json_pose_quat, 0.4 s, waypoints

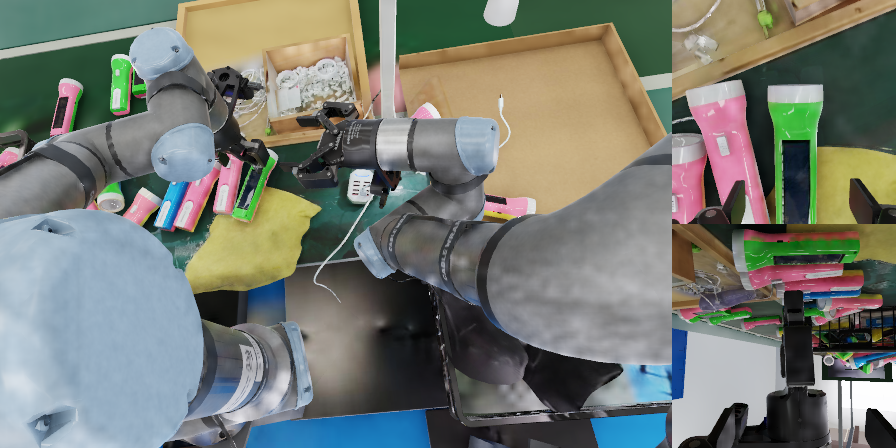R 419 245 211, 1 97 -26, -100 1 0, 88. L 422 373 97, 6 0 -100, -4 -100 0, 73. Camera 77 -1 776, 35 21 -91, 26 -96 -12
{"right": {"position": [0.419, 0.245, 0.211], "rotation": [0.433, -0.558, 0.565, 0.427], "gripper": 0.088}, "left": {"position": [0.422, 0.373, 0.097], "rotation": [0.002, 0.999, -0.018, 0.030], "gripper": 0.073}}

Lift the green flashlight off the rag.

{"right": {"rotation": [0.432, -0.558, 0.565, 0.427], "gripper": 0.087}, "left": {"position": [0.424, 0.370, 0.097], "rotation": [0.001, 0.999, -0.016, 0.031], "gripper": 0.074}}
